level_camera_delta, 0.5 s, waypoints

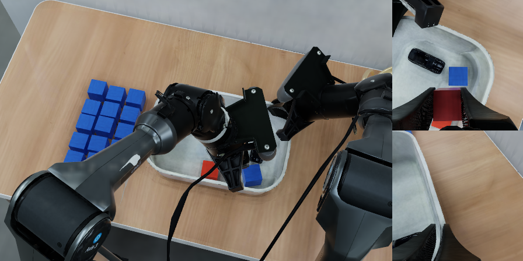R 151 890 472, -60 73 32, 57 11 82, 10. L 77 860 359, 37 93 5, 17 -1 -98, 29. Camera 959, 0 90 43, 100 0 0

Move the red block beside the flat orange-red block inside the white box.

R500500500500500500495 L489527540500501500471
